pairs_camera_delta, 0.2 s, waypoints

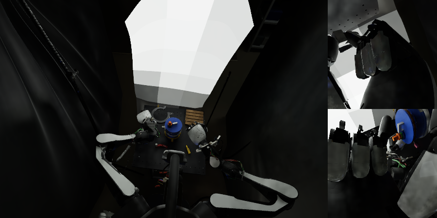R 206 136 1067, -13 16 98, 59 80 -5, 63, tips 35 117 71, 40 29 77, 22 74 4, 36 74 -10, 49 73 -28. L -83 85 1278, 50 10 86, -63 -65 43, 11, tips 24 -89 81, 24 -49 83, 23 -73 23, 40 -70 13, 57 -68 2. Camera 1168, 3 -56 -83

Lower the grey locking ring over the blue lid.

R: position x=+0 y=+0 z=+0 grip=+7 thumb thumb_x=+0 thumb_y=-1 thumb_z=+0 index index_x=+0 index_y=+1 index_z=+0 | L: position x=+3 y=-55 z=-51 rotation rx=+5.6 ry=+8.1 rz=+4.8 grip=-11 thumb thumb_x=+0 thumb_y=+0 thumb_z=+0 index index_x=+0 index_y=+0 index_z=+0
